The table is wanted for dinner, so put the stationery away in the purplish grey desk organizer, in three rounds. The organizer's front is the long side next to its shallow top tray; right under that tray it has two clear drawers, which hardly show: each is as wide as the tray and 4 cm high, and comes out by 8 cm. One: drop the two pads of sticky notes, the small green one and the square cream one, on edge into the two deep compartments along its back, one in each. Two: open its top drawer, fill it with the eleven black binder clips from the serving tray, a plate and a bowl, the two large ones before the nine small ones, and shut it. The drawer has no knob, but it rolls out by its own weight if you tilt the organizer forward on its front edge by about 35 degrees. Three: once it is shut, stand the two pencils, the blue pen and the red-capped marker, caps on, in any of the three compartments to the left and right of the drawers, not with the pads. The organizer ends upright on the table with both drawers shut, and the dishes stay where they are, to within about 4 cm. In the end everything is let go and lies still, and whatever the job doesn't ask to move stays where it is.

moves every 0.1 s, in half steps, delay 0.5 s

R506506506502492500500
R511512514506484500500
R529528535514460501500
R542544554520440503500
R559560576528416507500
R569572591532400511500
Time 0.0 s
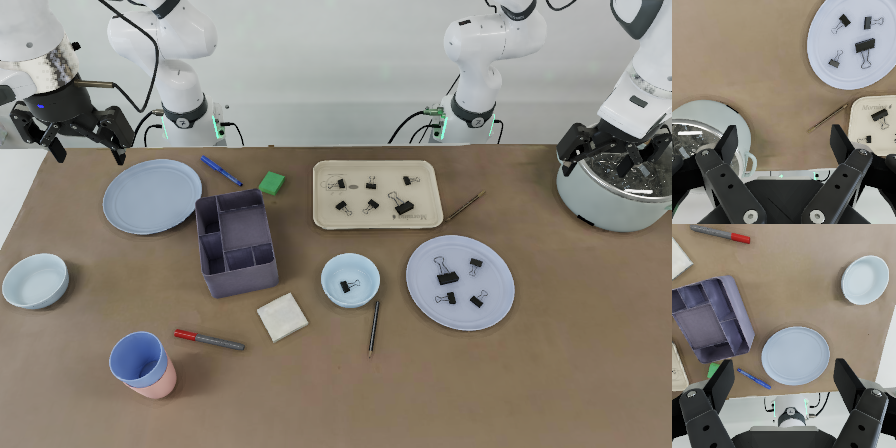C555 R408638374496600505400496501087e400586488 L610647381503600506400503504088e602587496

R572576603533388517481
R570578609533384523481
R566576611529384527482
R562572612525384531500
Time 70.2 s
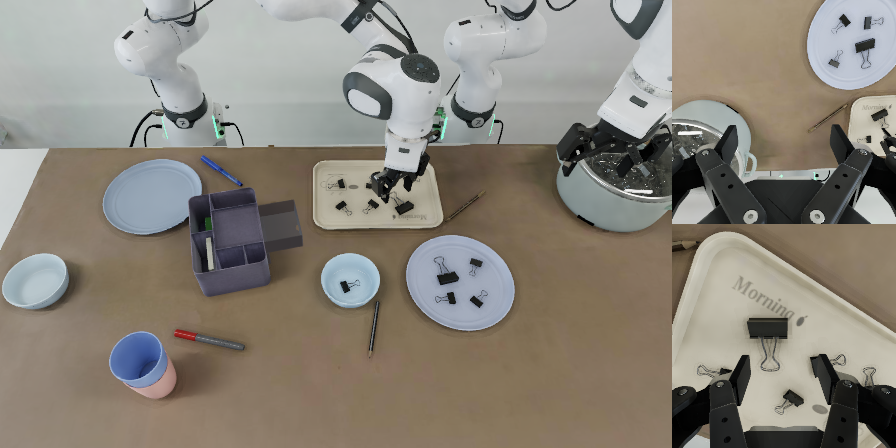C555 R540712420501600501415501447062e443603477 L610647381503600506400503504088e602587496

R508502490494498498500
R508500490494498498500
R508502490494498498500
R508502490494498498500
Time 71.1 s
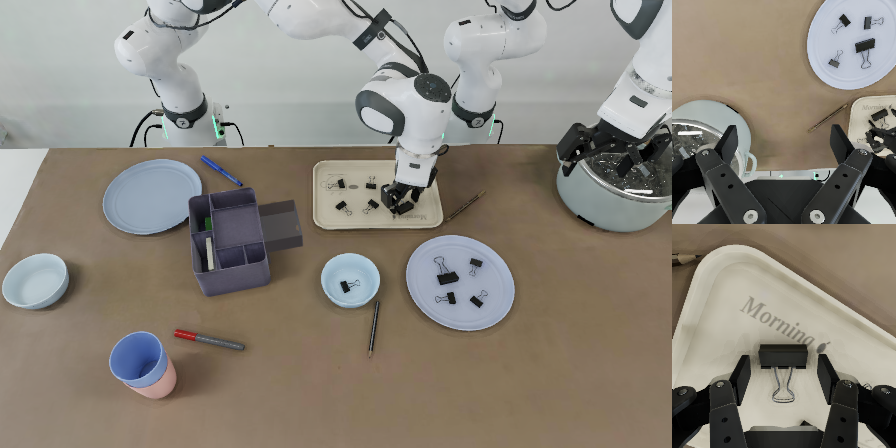C555 R544720419499600502416500446062e448609474 L610647381503600506400503504088e602587496

hold
hold
hold
hold
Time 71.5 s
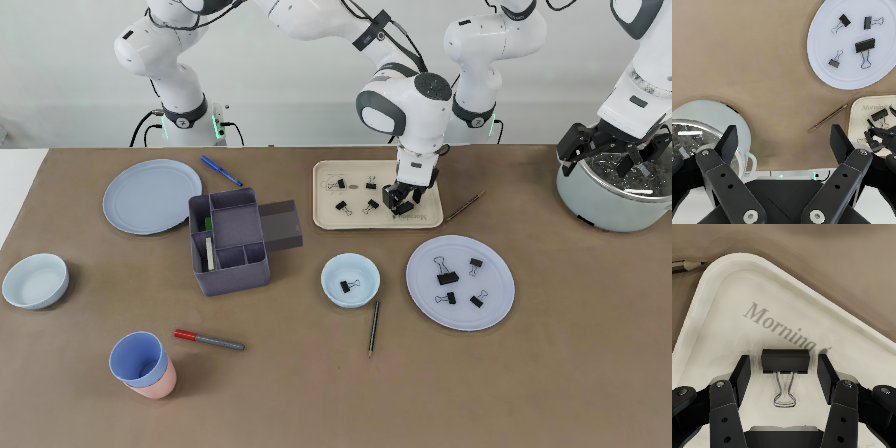C555 R545720419500600500416500446062e448609474 L610647381503600506400503504088e602587496

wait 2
R500498502500500500460
R500498502500500500460
R500498502500500500460
R498498502500500500460
R498500502500500500460
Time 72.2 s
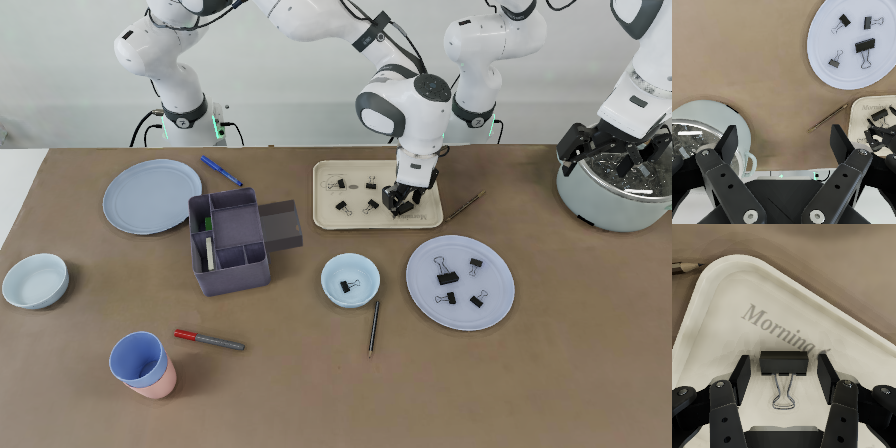C555 R545720418500600500416500446062e448610474 L610647381503600506400503504088e602587496

R498500502500500500460
R498500502500500500460
hold
hold
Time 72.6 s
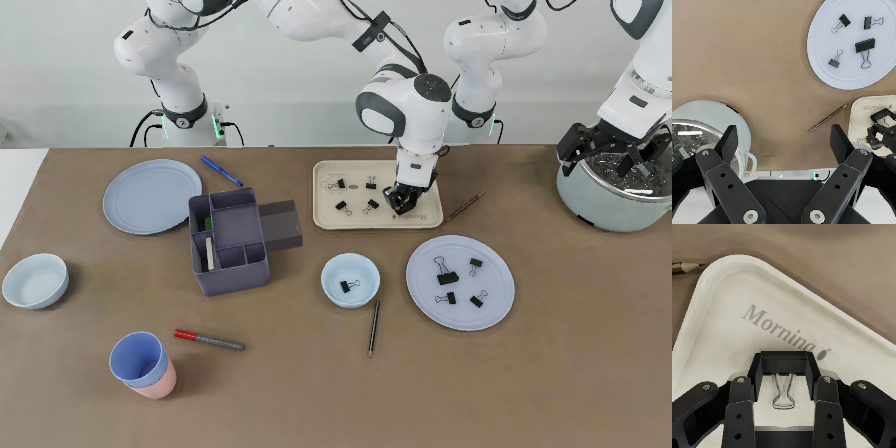C555 R545720418500600500416500446040e448610474 L610647381503600506400503504088e602587496

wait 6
R498480502
R496462500
R472430493500486500490
R446404488500472500490
R399392476500446502490
R359392467502428502490
R327406461502414504490
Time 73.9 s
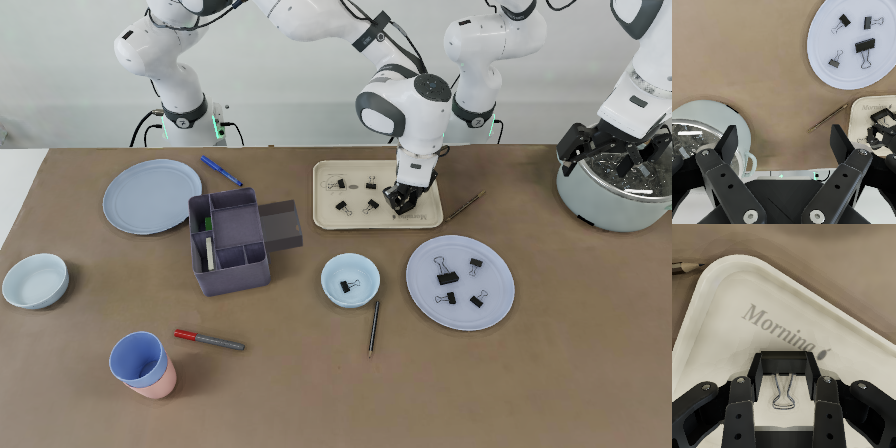C555 R545720418500600500416500446040e448609474 L610647381503600506400503504088e602587496

R313418461502406504490
R309432465502402502490
R313442469504400502490
R325456473504404502490
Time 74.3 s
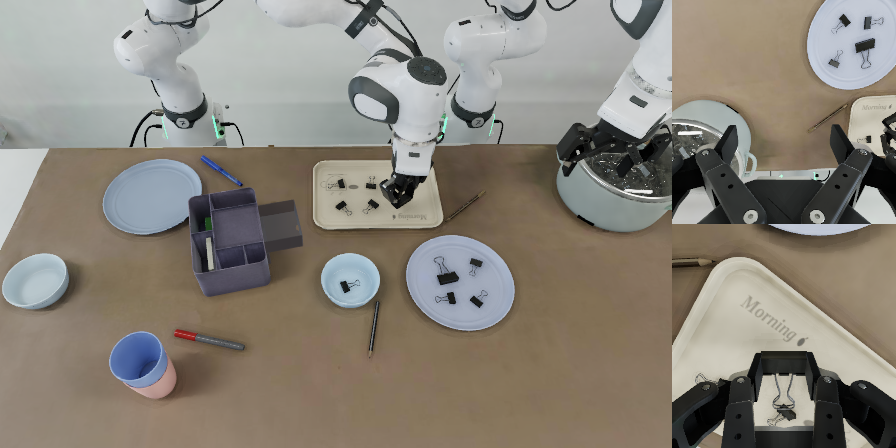C555 R539709415501600499425500434040e442604476 L610647381503600506400503504088e602587496

R339466478506410500490
R366478485506422498490
R386486488506432498490
R422502495506450496490
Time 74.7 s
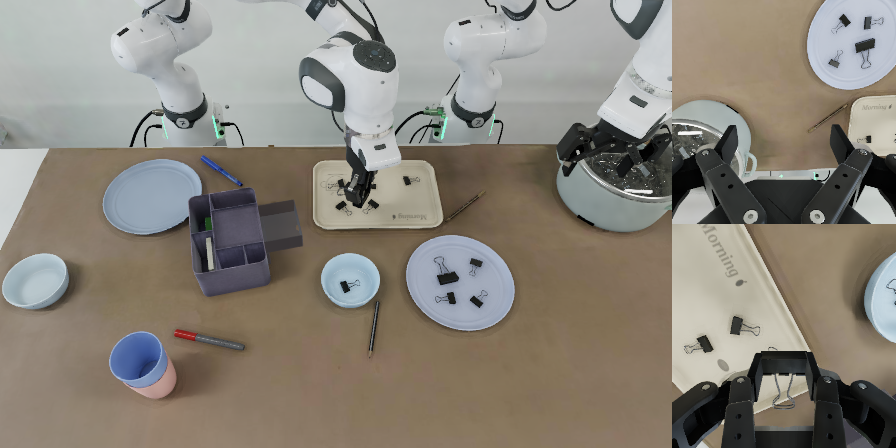C555 R513697406500600498462498408040e426593480 L610647381503600506400503504088e602587496

R450518498504464496490
R478526501504480494490
R494528504504488494490
R500516502504492494490
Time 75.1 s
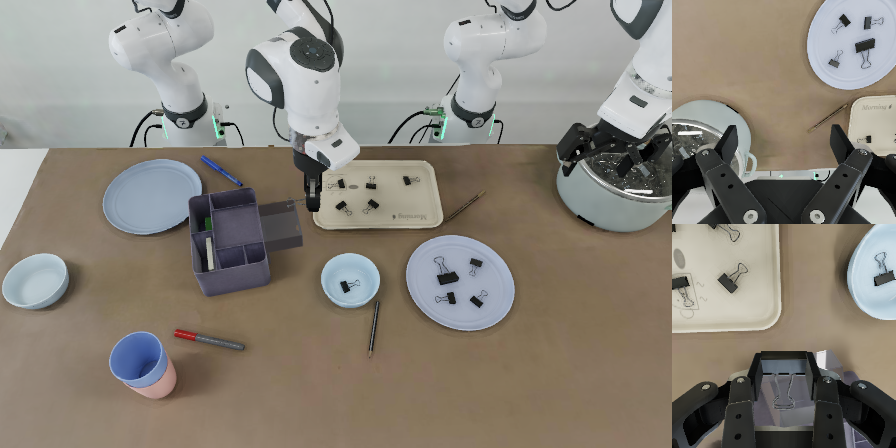C555 R489693400498600498505498400040e415588486 L610647381503600506400503504088e602587496

R504506498504494494490
R502498494504494494490
R498496492504496494490
R492498490504496494490
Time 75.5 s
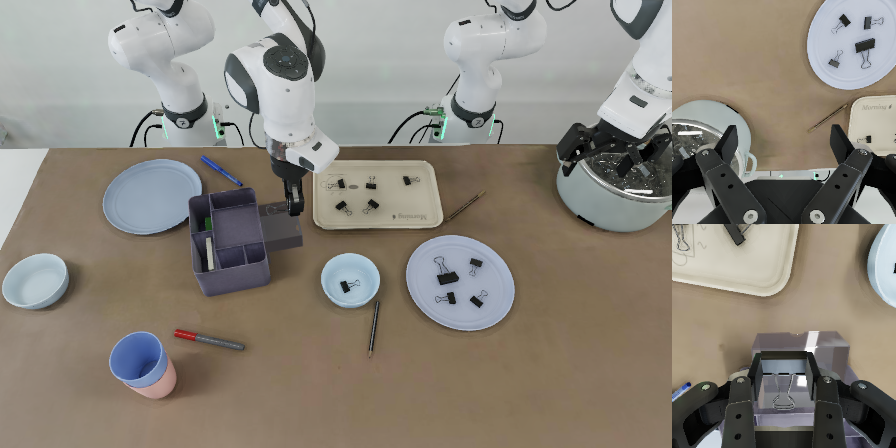C555 R480696399498600499521499402040e412587488 L610647381503600506400503504088e602587496

R488498490504496494490
R492498492504496494490
R496496492502496494490
R502492494502496494490
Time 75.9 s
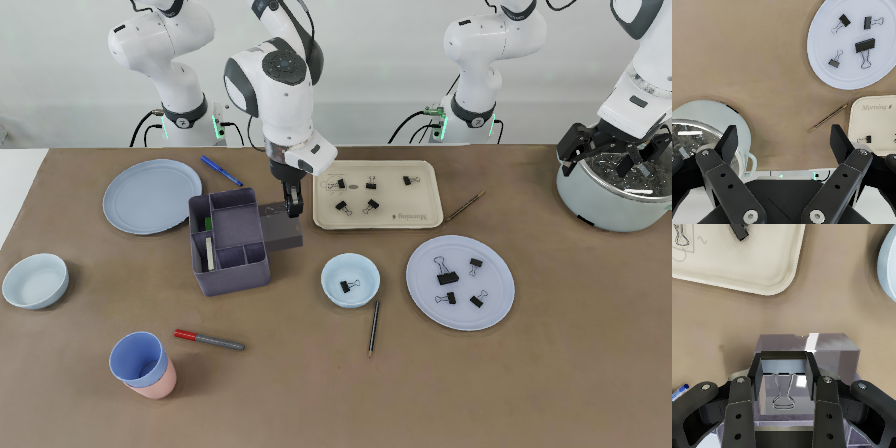C555 R480699400498600499522499403040e412587488 L610647381503600506400503504088e602587496

R502492496502496494490
R502492496504496494490
R502492496504496494490
R502492496502496494490
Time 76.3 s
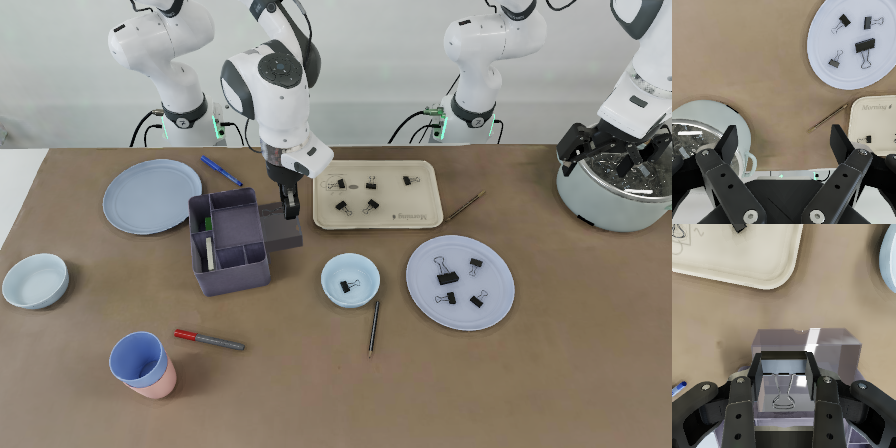C555 R478699399497600499522500402040e412587487 L610647381503600506400503504088e602587496

R502492496
R502492498
R502492500
R502496500
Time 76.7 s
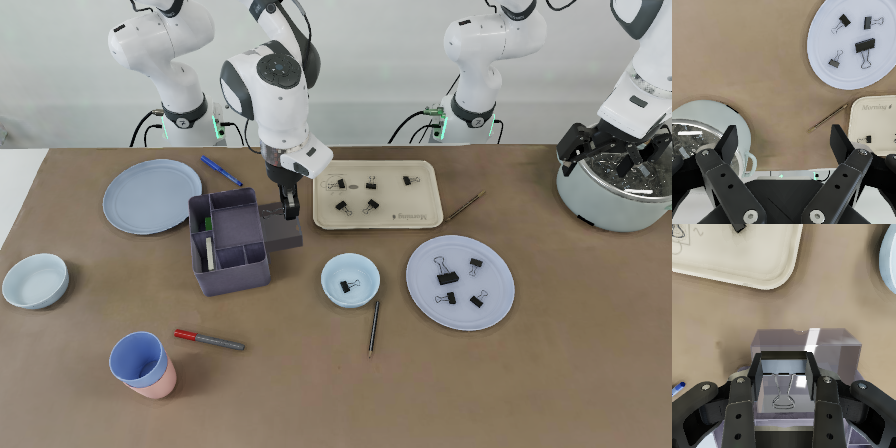C555 R478699399498600499523500403040e412587487 L610647381503600506400503504088e602587496

hold
hold
hold
hold
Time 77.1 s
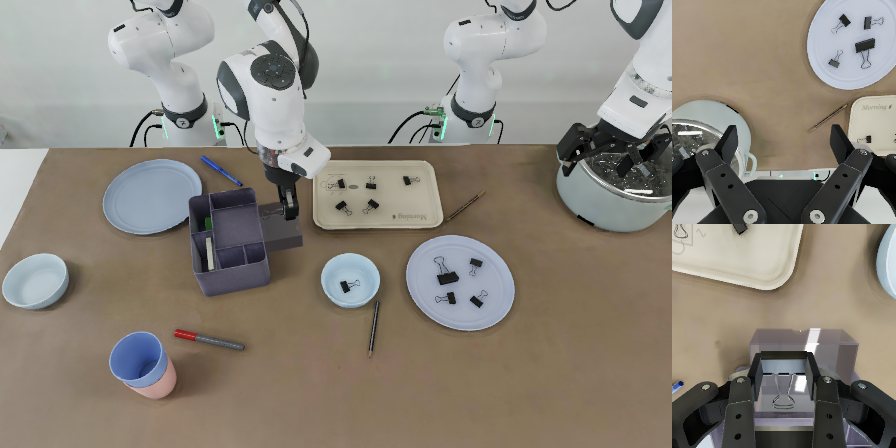C555 R478699399500600500524500403040e411587487 L610647381503600506400503504088e602587496

R500502500502500502514 L492512498
R500502500502500502508 L484524495500496500500
R500484500502500502508 L458560486498492500500
R500466500 L437594478496486502500
R474440491500508502500 L413626471496482502471
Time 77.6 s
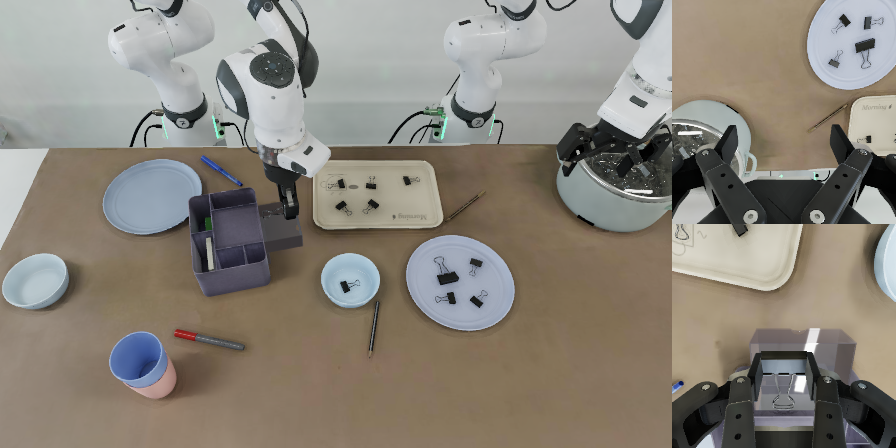C555 R478698399501600500524500403040e411587488 L610647381503600506400503504088e602587496

R449422482500516502500 L403644470496478504471
R403410468498530502500 L399650470496476504473
R369406459498542502500 L399648470496476504491
R350408454498550504500 L401646470496476504500
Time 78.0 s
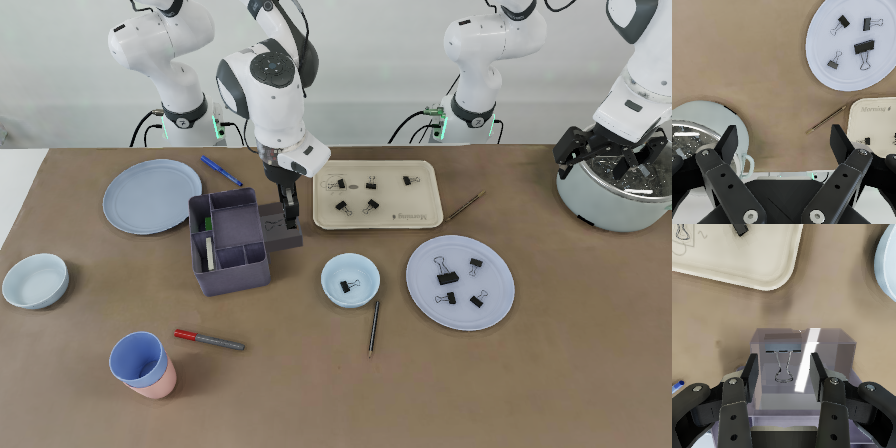C555 R478698399500600500524500403048e411587488 L608650380503600506400503503088e601587495

R346412454496554504500 L401642470496476504500
R348414454496554506500 L407636470494478504500
R348416452496554508500 L413632471494478502500
R346418450498554510500 L429612475496480500500
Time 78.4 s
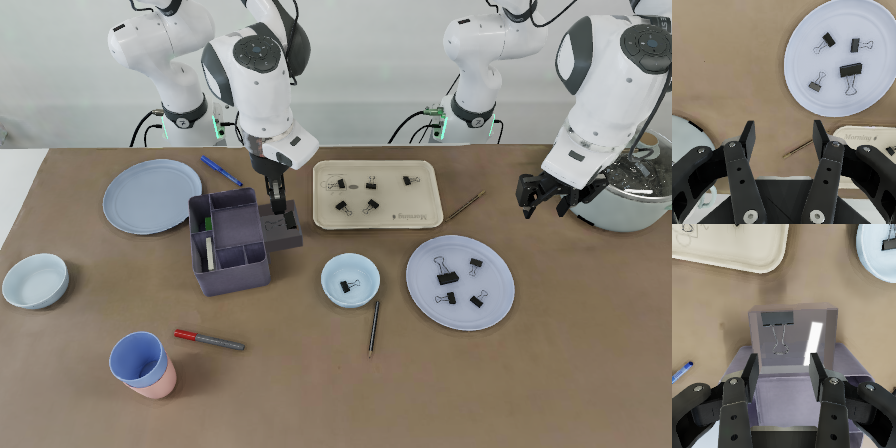C555 R471687395500600500517500402048e408586491 L594670375503600504400503493059e600588491

R344418448498554512500 L443596478496484498500
R350420448498552512500 L461568482496488498500
R356424448498550512500 L475546485496492498500
R378436455500544512500 L488524492496494496500
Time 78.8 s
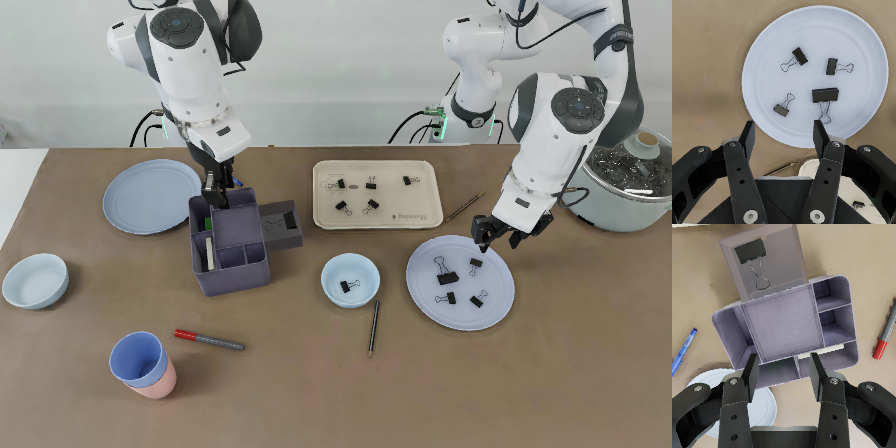C555 R448673387501600500493500400048e401584496 L579691370500600502402500483059e599591483

R395446460500538512500 L496510494496496496500
R425466465500530510500 L500502494
R447482468502524510500 L500502494
R467496475502516510500 L500502496
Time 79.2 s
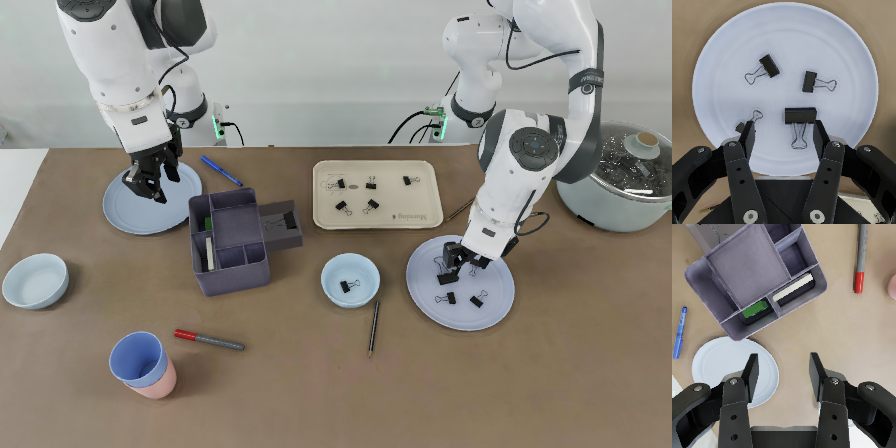C555 R425661380500600499469499405048e398584498 L570705368499600502403499476059e597594475

R479504479502512510500 L500502496
R487508483502510510500
R486508487502510510500
R486506487502508510500
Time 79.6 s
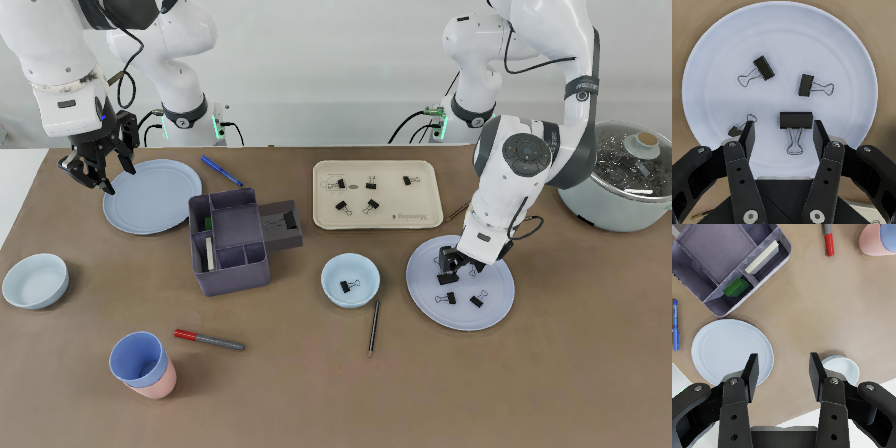C555 R411651376499600498455498411048e397584497 L569707367499600501403499474059e597595474

R486504487502508510500
R490504490502506508500 L502504502
R496504492502504506500
R500502496
